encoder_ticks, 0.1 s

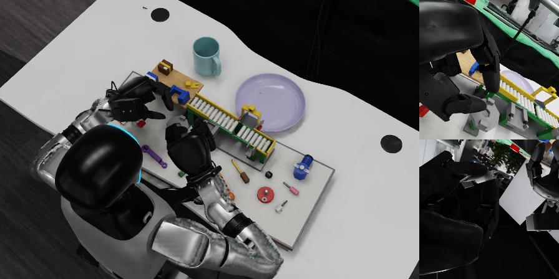R joints -31 -50 63 -35 -84 24 -19, 254 23 254, 77 43 -47, -13 83 54, 9, tips -8 77 128, -6 95 126, -48 45 62. L joints -6 36 -7 -5 9 4 -8, 315 134 168, 17 -69 -71, -92 15 -37, 17, tips 6 -77 129, 8 -96 128, -40 -46 63. Camera -286 -384 1383, 42 27 -86, 55 -84 0
1693,1479,2770,1645,1097,2319,1837,9,-8,77,128,-6,95,126,-48,45,62,1976,2461,1964,1993,2147,2095,1960,17,6,-77,129,8,-96,128,-40,-46,63

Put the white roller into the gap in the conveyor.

1690,1478,2768,1644,1097,2319,1834,0,-8,77,128,-6,95,127,-48,45,62,1976,2461,1964,1993,2147,2095,1960,22,6,-78,129,8,-96,128,-40,-46,63
